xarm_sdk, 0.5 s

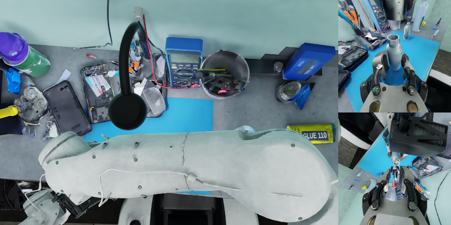R 260 178 141, 0 -1 -100, 69 72 -1, 24. L 263 176 40, 59 -80 -9, -80 -60 1, 33. Camera 290 1 890, 11 6 -99, 1 -100 -6
right.set_servo_cartesian([260.4, 177.6, 141.0, -179.7, 0.3, 136.2])
right.set_gripper_position(169)
left.set_servo_cartesian([262.6, 176.0, 39.9, 175.5, -84.7, -48.9])
left.set_gripper_position(236)

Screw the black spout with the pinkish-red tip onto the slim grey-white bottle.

right.set_servo_cartesian([263.5, 182.2, 136.3, -179.6, 0.2, 136.5])
right.set_gripper_position(0)
left.set_servo_cartesian([262.5, 176.0, 39.9, 175.0, -84.7, -48.3])
left.set_gripper_position(0)
